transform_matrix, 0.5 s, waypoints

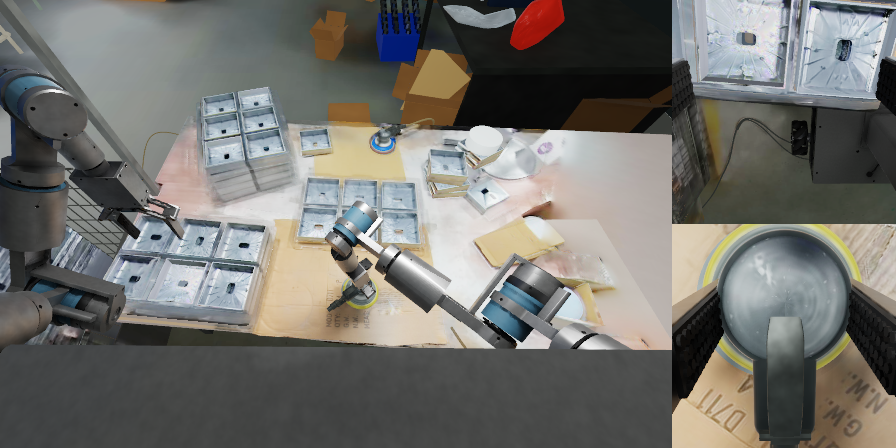R 401 -72 52, 15 -20 -97, -79 -62 1, 56. L 405 409 326, -1 0 -100, 1 -100 0, 92. Base. Camera 56 0 895, 56 1 -83, 1 -100 0
right matrix: 0.600 -0.786 0.150 0.401 -0.759 -0.618 -0.203 -0.072 0.253 0.008 -0.968 0.052; gripper: 0.056
left matrix: 1.000 0.010 -0.006 0.405 0.010 -1.000 0.001 0.409 -0.006 -0.001 -1.000 0.326; gripper: 0.092
base: 0.000 0.000 0.000

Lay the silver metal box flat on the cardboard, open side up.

right matrix: 0.667 -0.726 0.166 0.401 -0.701 -0.687 -0.192 -0.086 0.253 0.012 -0.967 0.103; gripper: 0.015
left matrix: 1.000 0.011 -0.006 0.405 0.011 -1.000 0.002 0.409 -0.006 -0.002 -1.000 0.326
